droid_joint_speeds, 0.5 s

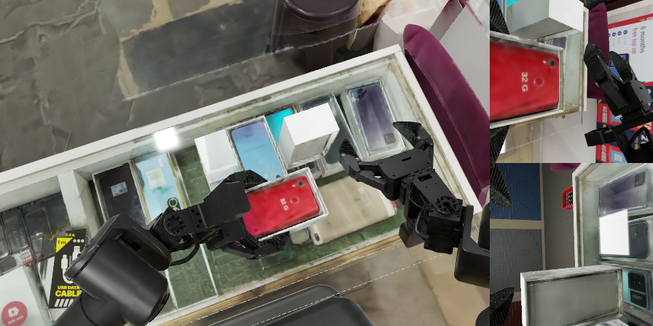R joints -53 -97 98 -146 105 13 50, 396 -300 185, 87 0 -49, 0 100 0, 95. L joints -29 33 -45 -137 25 63 -38, 303 -102 176, 1 -82 -57, -100 -2 1, 89. Camera 164 21 1052, 26 -9 -96, -34 -94 0

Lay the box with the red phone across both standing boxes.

[0.00, 0.00, 0.00, 0.00, 0.00, 0.00, 0.00, 0.00, -0.38, -0.22, 0.06, 0.28, 0.05, 0.16, -0.19, 0.17]
